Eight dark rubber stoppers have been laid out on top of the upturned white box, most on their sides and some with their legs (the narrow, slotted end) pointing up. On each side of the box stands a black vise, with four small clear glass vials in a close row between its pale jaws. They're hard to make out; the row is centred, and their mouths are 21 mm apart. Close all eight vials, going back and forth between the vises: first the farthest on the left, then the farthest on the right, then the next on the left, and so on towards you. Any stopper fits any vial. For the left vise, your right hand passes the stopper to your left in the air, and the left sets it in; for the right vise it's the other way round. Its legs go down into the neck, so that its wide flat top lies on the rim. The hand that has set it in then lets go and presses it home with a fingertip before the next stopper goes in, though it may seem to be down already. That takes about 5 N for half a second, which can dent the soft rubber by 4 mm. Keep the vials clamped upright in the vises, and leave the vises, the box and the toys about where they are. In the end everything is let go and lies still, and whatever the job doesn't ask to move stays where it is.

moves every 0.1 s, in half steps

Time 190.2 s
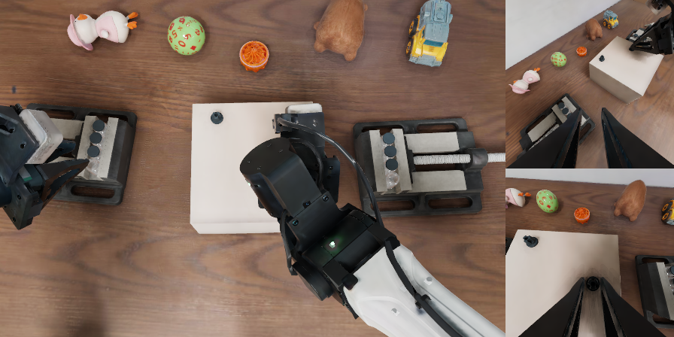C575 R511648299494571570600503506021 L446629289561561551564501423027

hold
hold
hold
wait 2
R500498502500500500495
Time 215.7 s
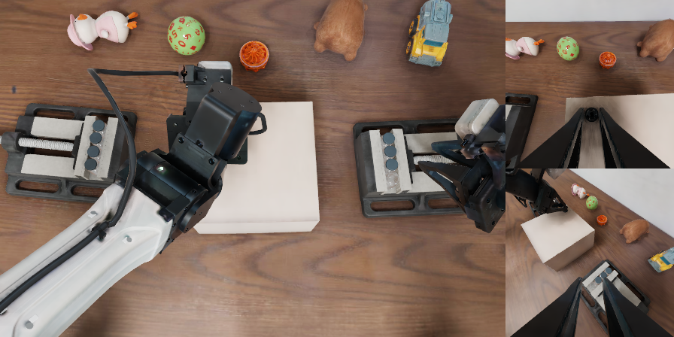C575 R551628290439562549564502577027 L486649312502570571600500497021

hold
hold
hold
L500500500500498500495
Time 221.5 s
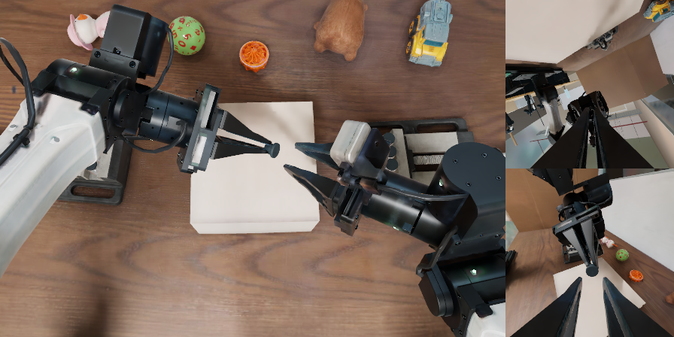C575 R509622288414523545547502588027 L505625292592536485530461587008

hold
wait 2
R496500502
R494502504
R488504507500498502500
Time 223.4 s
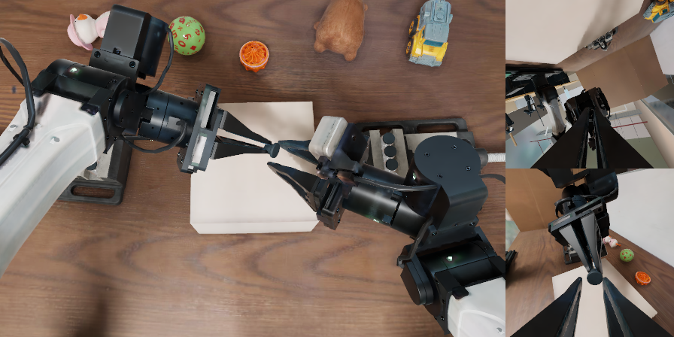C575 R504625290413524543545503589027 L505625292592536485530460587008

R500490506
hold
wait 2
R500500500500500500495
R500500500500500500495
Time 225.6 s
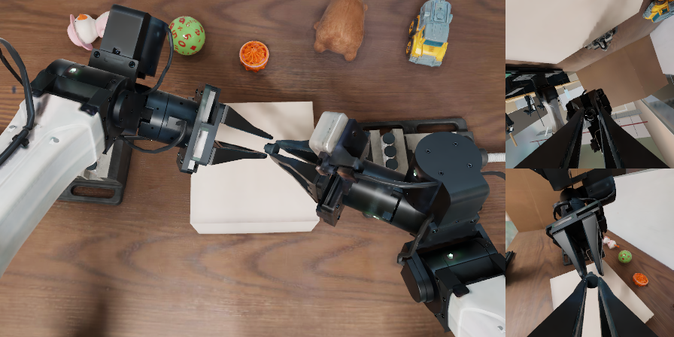C575 R504624291413523544545502589015 L505625292592536485530460587021

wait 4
R502498498 L496500502
R506498496 L492500504
R520498493494506498500 L476500507508502500500
R536500492488512495500 L462500508520502499500
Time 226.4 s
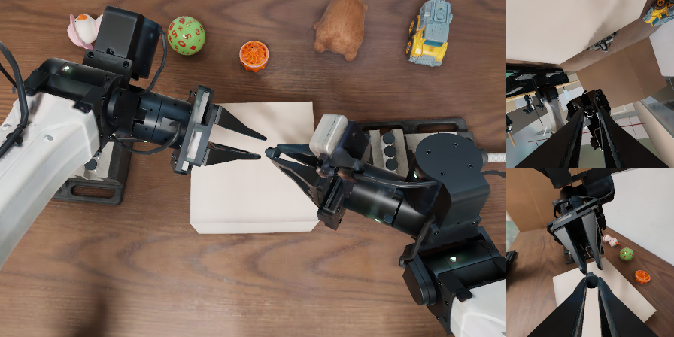C575 R505625289414526543546506589015 L502625292592537486529461588021

R558508499472526489500 L447498514550506498500
R578518509459542482500 L440498509574510499500
R595520524447560472500 L426500499602514506506
R607514535441572465500 L418506492619518515506
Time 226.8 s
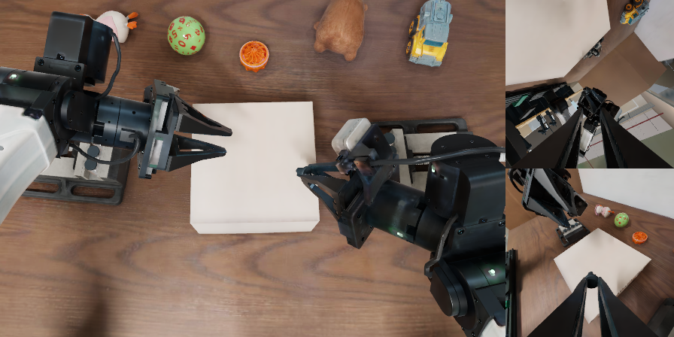C575 R516633285428553545564526572015 L491624293592540499530433568025

R618518541438578455500 L414510494629524524500
R626526546436580447500 L412514496633528532500
R630538548435576441500 L412518496632532542500
R630548542437574437500 L410518496632534550500
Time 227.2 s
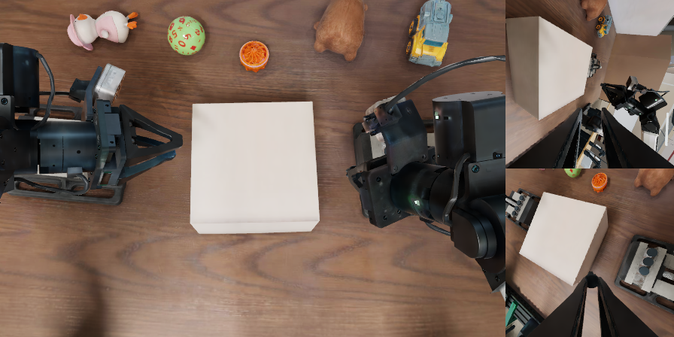C575 R534639287464587533591525533015 L475625291586547520546412512026

R618554539450560444500 L410516498628538558500
R607560535462550450500 L408516498623542565500
R585566526476534465500 L408518498617546573500
R565570519487524475500 L408520494611548579500
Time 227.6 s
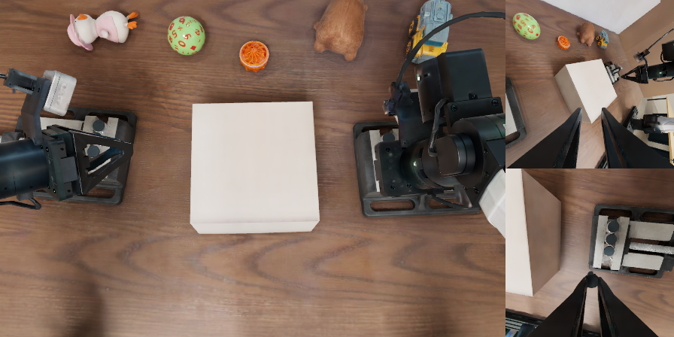C575 R547649291492598517599507510015 L460626290574554540567441455026

R543554514495516486500 L418520492595546576500
R530548503494510492500 L426520493581544574500
R520542495492508496500 L448518494559536559500
R516536495494506498500 L462518494542530546500
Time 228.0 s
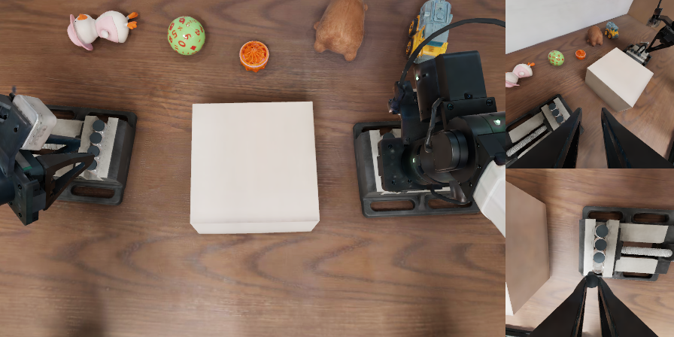C575 R550653292496598518600503507015 L448627289563558551569489428026

R514530495494506498500 L482514495523522529500
R514526495494506498500 L492512498511514517500
R514524495494506498500 L498510498504508508500
R514524495494506498500 L498510498500504504500
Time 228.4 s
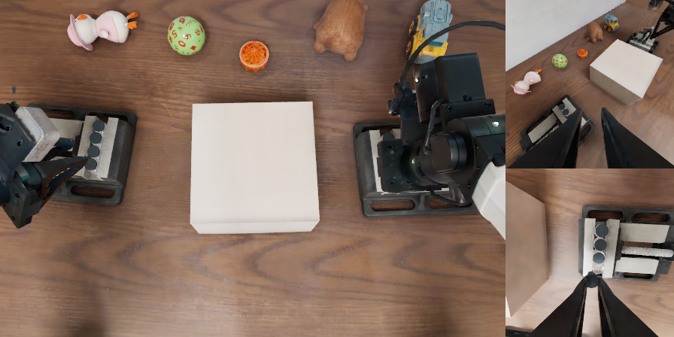C575 R550653292496598518600503507015 L446628289561560552564501423026

R514524495494506498500 L500508498
R510520494494506498500 L500508498
R506510498 L500508498
R502504500 L500506498
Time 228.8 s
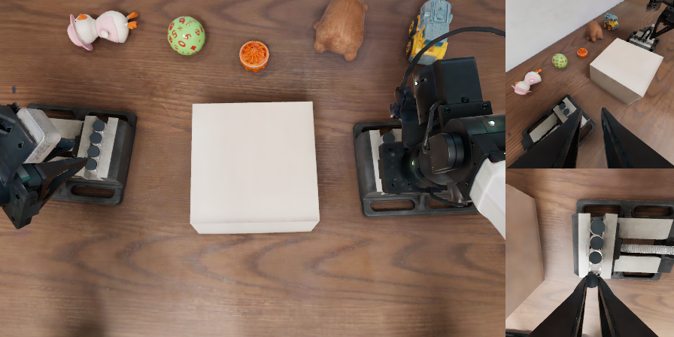C575 R551656292497599515600502504015 L446628289561560552564502423026

L500506500
L500506500
L500506500
L500504500
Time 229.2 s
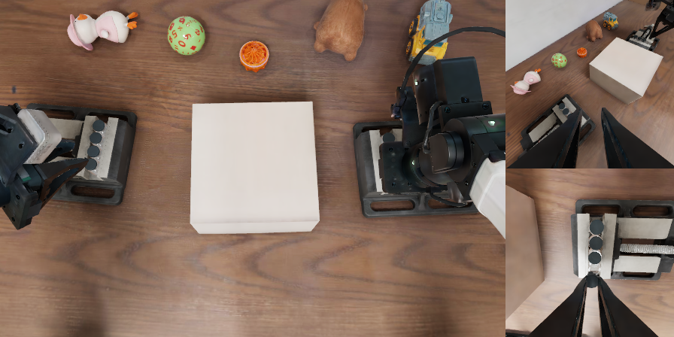C575 R552656292497599515600502504015 L446629289561560551564502423026

hold
hold
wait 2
R502504500
R504508500
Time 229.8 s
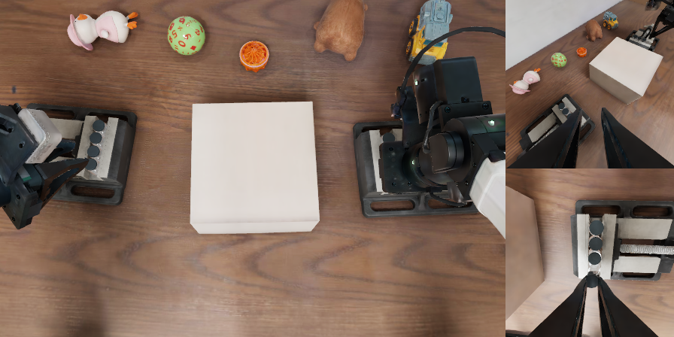C575 R552656292497599516600502503015 L446629289561560551564501423026

R504514498
R504516496500502500500
R504514496
R502510498
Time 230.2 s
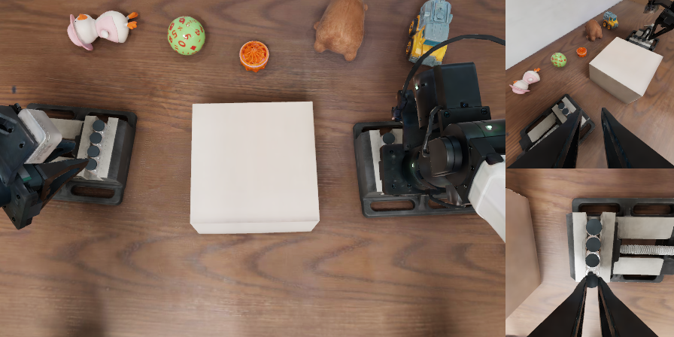C575 R552659292498599516600502502015 L446629289561560551564501423026

R502506498
hold
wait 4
R500502500
R500504500
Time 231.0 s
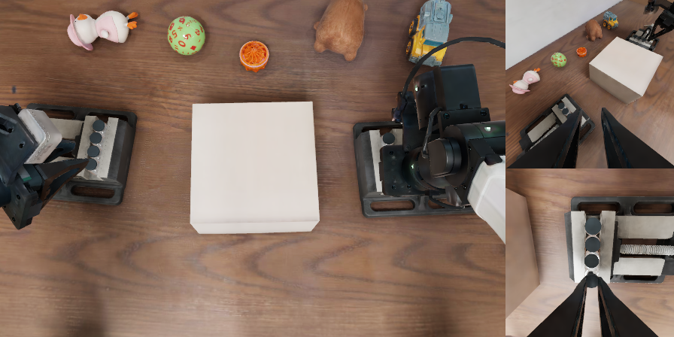C575 R553659292498599516600502502015 L446629289561560551564501423026

R500506500
R500508500
R500510500
R500508498
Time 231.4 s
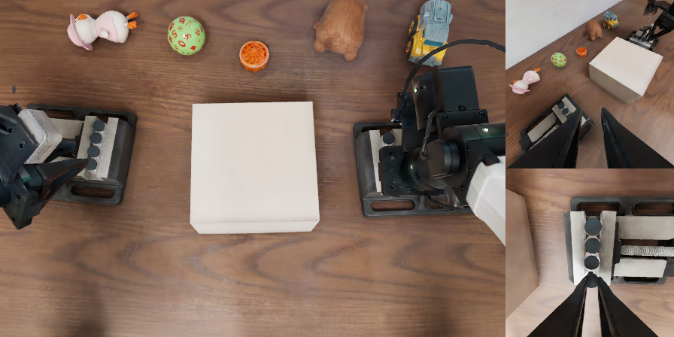C575 R553660292498599516600502502015 L446629289561560551564501423026

R500506498
R500506498
R500506498
R500506498
R500506498
R500506498
R500506498
R500506498
R500506498
R500506498
R500506498
R500506498
R500506498
R500506498
R500500498
R500492498
R500482498
R500470498
R496468502
R492466510
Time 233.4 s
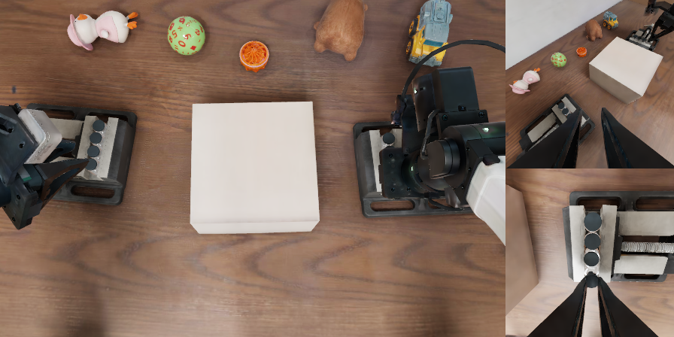C575 R553660291498599514600502502015 L446629289561560551564501423026

R491468512
R493470512
R497478512
R497484512
R498486510
R498490508
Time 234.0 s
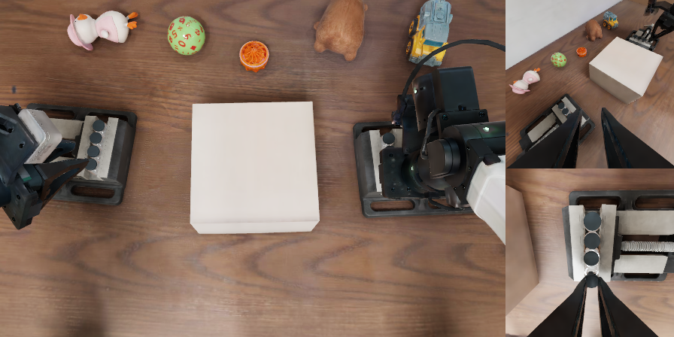C575 R553660291498599514600502502015 L446629289561560551564501423026

R500494508
R500494506
R500494504
R500492504
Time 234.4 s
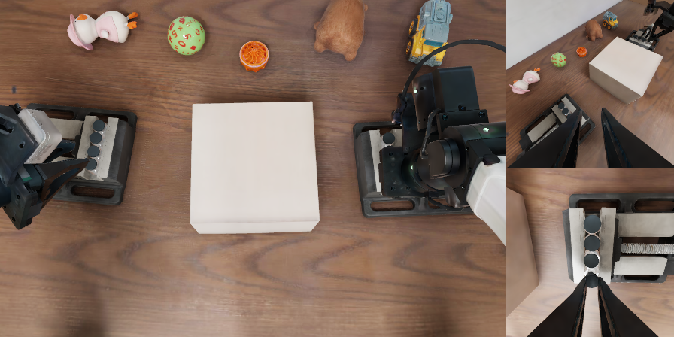C575 R553660291498599515600502502015 L446629289561560551564501423026

R500492504
R500492504
R500492504
R500492504
R500492504
R500494504
R498496504
R498500504
R498504504
R498504504
R498506502
R498508500
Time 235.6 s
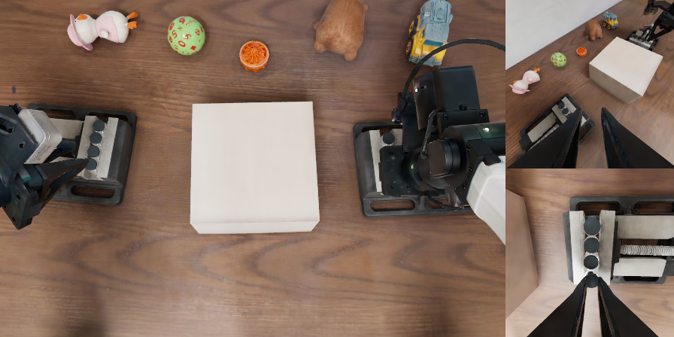C575 R553660292498599516600502502015 L446629289561560551564501423026

R500508498
R500508496
R500508496
R498508496
R498508496
R500508494
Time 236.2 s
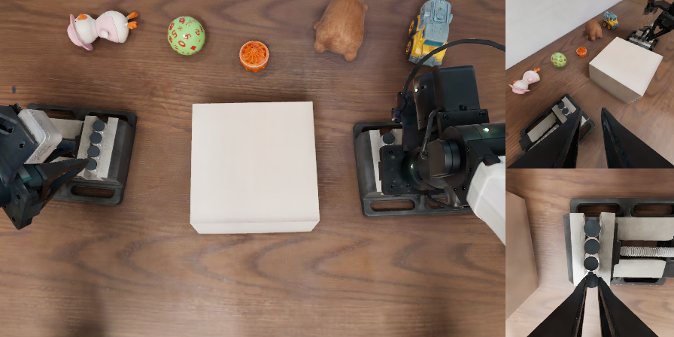C575 R553660292498599517600502502015 L446629289561560551564501423026

R500508496
R500508496
R500506496
R500506496
R500506496
R500506496
R500506496
R500506496
R500500496
R500494496
R498482496
R498470496
R494468498
R490466508
R492468510
